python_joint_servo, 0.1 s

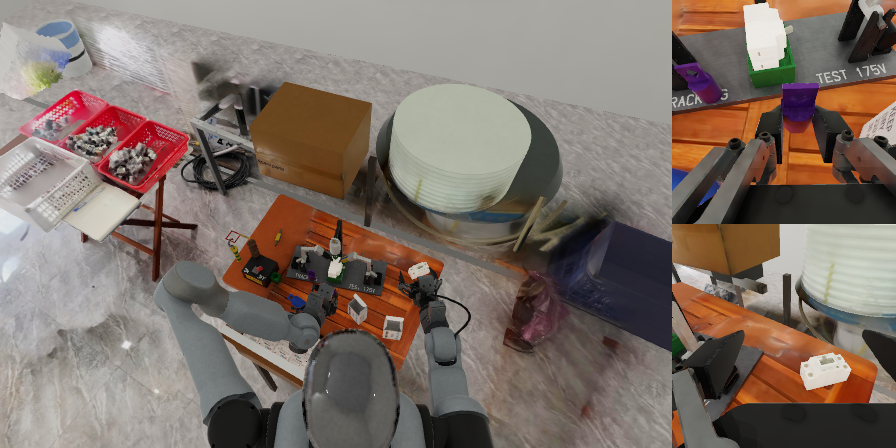R joints -76 80 33 115 7 -24 -9, 542 -217 144, 95 14 -26, 15 -99 1, 98. L joints 150 58 -73 -117 -104 -19 -52, 487 59 62, 71 -26 -65, -35 -94 -1, 26. Camera -110 4 1338, 57 3 -82, 3 -100 -2
right.servo_j([-1.327, 1.390, 0.570, 2.005, 0.121, -0.419, -0.150])
right.gripper.move(0.098)
left.servo_j([2.616, 1.012, -1.268, -2.037, -1.816, -0.340, -0.907])
left.gripper.move(0.026)

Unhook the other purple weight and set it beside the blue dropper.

left.servo_j([2.636, 1.012, -1.259, -2.029, -1.796, -0.359, -0.904])
left.gripper.move(0.000)
